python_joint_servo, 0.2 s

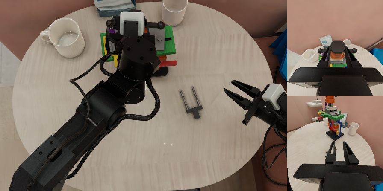R joints -2 103 -22 -67 48 -13, 361 -208 177, 66 73 -20, 74 -67 0, 21. L joints -42 124 -109 6 34 -10, 493 26 291, 94 -9 -33, -10 -100 0, 40. Camera 159 26 910, 26 -1 -97, -6 -100 0
right.servo_j([-0.036, 1.801, -0.377, -1.168, 0.840, -0.230])
right.gripper.move(0.021)
left.servo_j([-0.727, 2.158, -1.910, 0.101, 0.588, -0.181])
left.gripper.move(0.040)

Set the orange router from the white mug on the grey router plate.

left.servo_j([-0.727, 2.151, -1.883, 0.079, 0.580, -0.181])
left.gripper.move(0.000)
